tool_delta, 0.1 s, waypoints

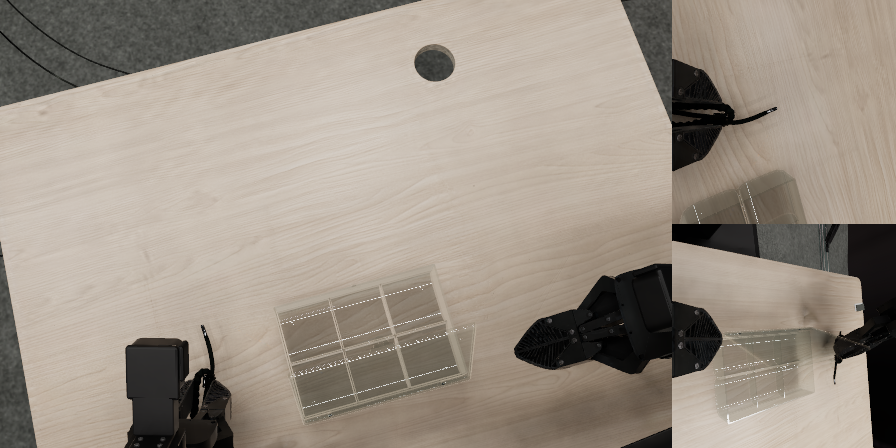R 186 825 110, -70 69 -16, -19 2 98, 0. L -139 905 67, 4 88 47, 100 -4 -2, 22. Camera 956, 0 96 27, 100 0 0

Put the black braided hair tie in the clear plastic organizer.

R520476483503502496500 L531506488485498521486
